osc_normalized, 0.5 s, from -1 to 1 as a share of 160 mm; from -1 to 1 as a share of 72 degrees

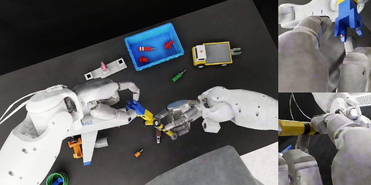R 285 -29 189, -40 75 52, -28 -64 71, 11, tips -38 -89 191, -36 -107 192, -19 -80 96, 0 -82 92, 20 -87 81. L 365 36 298, -54 -58 -61, 83 -51 -24, 28, tips -43 82 196, -41 117 196, -17 78 100, 1 80 93, 21 83 84. Camera 256 60 998, 19 -7 -98, -35 -94 0

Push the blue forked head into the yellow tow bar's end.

[0.000, 0.000, 0.000, 0.000, 0.000, 0.000, 1.00, 0.000, 0.000, 0.000, 0.000, 0.000, 0.000, 0.000, 0.000, 0.000, 0.000, 0.000, 0.000, 0.000, 0.000, 0.000, 0.133, 0.266, 0.011, 0.006, 0.148, 0.062, 0.35, 0.000, 0.000, 0.000, 0.000, 0.000, 0.000, 0.000, 0.000, 0.000, 0.000, 0.000, 0.000, 0.000, 0.000, 0.000]
